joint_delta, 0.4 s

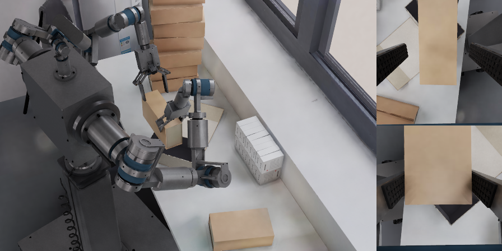R joints 150 -82 -125 -93 61 112 -20, 372 -42 180, 7 39 -92, 98 -18 -1, 74. L joints -138 -89 141 -106 -58 110 21, 391 71 244, -6 -35 -94, -99 17 0, 92. Camera -545 -1304 1840, 43 53 -73, 78 -63 0

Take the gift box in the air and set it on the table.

R521491514498510526516459 L498502499500499503500500
